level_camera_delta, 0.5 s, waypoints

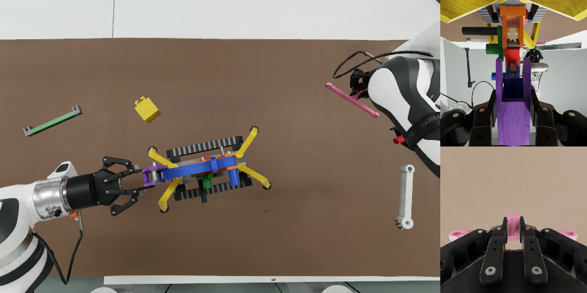R 433 684 245, 0 100 0, 83 0 -56, 18. L -170 546 -14, 95 23 21, -21 -1 98, 38. Camera 748, 0 99 11, 100 0 0

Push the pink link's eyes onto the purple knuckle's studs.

R500501501500499499482 L500510500505500472463
